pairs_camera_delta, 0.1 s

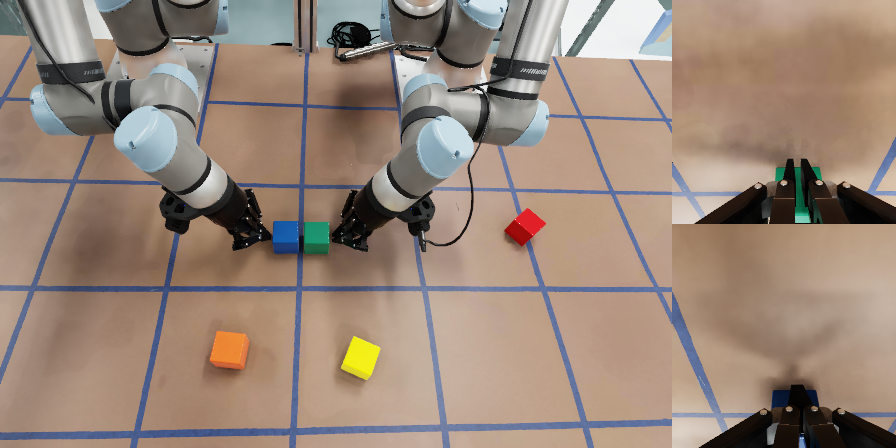R -141 24 760, 37 45 81, -3 -87 50, 1. L 6 26 773, -48 45 75, 3 87 -50, 8. Camera 706, 6 -50 -86

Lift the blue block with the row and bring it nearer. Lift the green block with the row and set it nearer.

R: position x=+7 y=+1 z=+1 rotation rx=-0.1 ry=+0.0 rz=+0.1 grip=-1 | L: position x=-9 y=+1 z=+0 rotation rx=-0.1 ry=+0.1 rz=+0.0 grip=-8
